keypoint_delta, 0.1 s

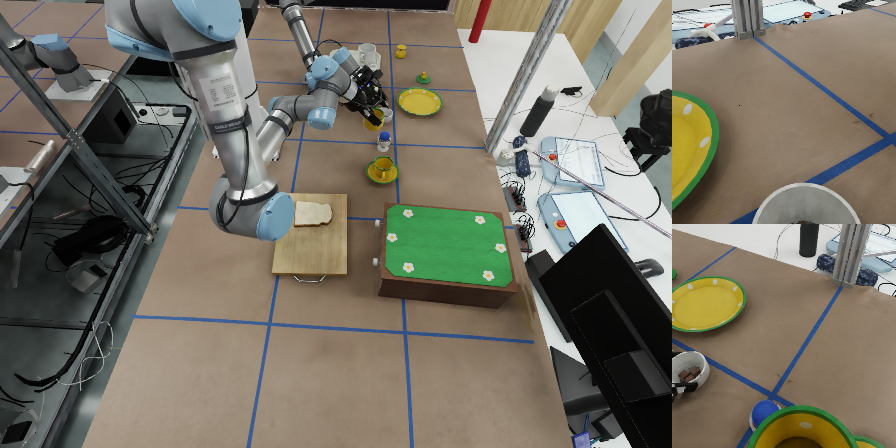R 137 790 1007, 57 77 28, 44 -1 -90, 72. L 216 976 1259, 64 64 -43, -56 0 -83, 72. Camera 1003, 0 82 57, 100 0 0

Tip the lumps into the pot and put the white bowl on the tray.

R500500500517500464482500536 L500499500522500533477500467
